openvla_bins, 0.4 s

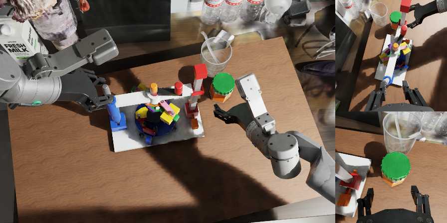R 166 -25 956, -29 -46 84, 90 -42 8, 71. L -126 -43 715, 48 0 88, 49 83 -26, 33. Camera 1042, 0 -32 -95

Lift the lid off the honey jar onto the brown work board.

125 101 110 51 154 78 255 57 166 137 133 132 109 116
